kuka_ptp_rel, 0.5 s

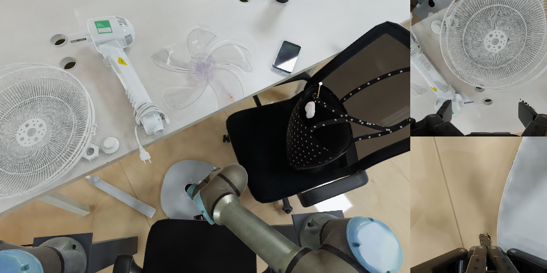R joints 129 42 36 25 77 -58, 65 -77 26, -31 4 -95, 95 13 -30, 0. L joints 72 -128 113 -102 -83 -15, 363 442 1166, 47 -1 -88, 1 100 0, 87. Camera 69 -2 1510, 36 -7 -93, -9 -100 4

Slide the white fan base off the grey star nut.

R: PTP_REL {A1 2.14, A2 -4.05, A3 1.93, A4 -6.23, A5 7.14, A6 3.19}
